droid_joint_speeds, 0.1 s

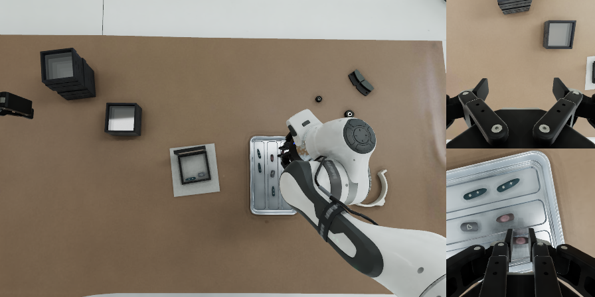R joints 16 15 1 -125 18 146 -72, 547 -197 29, 4 21 -98, 98 -22 0, 21. L joints 1 0 -3 -97 -1 101 1, 581 421 315, 3 -1 -100, 0 -100 1, 88. Camera 427 7 886, 15 -3 -99, 0 -100 3

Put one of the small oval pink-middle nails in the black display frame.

[0.27, -0.01, 0.00, 0.04, -0.22, 0.05, 0.99, 1.00, 0.00, 0.00, 0.00, 0.00, 0.00, 0.00, 0.00, 0.00]
